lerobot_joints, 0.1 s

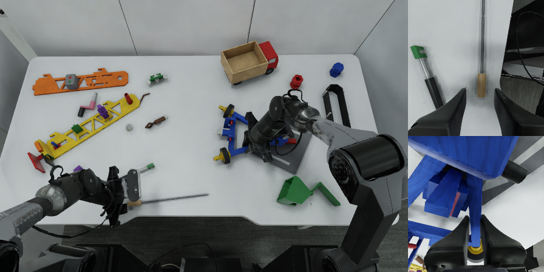R joints 21 117 -68 24 47 74, 318 -116 35, -9 30 -95, -94 -33 -2, 14. L joints -9 80 -19 -27 30 95, 157 222 43, 4 -24 -97, -99 -15 -1, 39. Camera 2 -3 847, 40 2 -92, 1 -100 -2
{"right_j1.pos": 21.0, "right_j2.pos": 117.0, "right_j3.pos": -67.7, "right_j4.pos": 23.5, "right_j5.pos": 47.0, "right_j6.pos": 74.1, "right_grip.pos": 14, "left_j1.pos": -9.0, "left_j2.pos": 80.2, "left_j3.pos": -19.1, "left_j4.pos": -27.3, "left_j5.pos": 30.3, "left_j6.pos": 95.1, "left_grip.pos": 39}

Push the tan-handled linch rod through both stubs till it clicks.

{"right_j1.pos": 21.0, "right_j2.pos": 117.0, "right_j3.pos": -67.7, "right_j4.pos": 23.5, "right_j5.pos": 47.0, "right_j6.pos": 74.1, "right_grip.pos": 0, "left_j1.pos": -10.5, "left_j2.pos": 84.7, "left_j3.pos": -18.3, "left_j4.pos": -31.6, "left_j5.pos": 26.1, "left_j6.pos": 99.1, "left_grip.pos": 38}
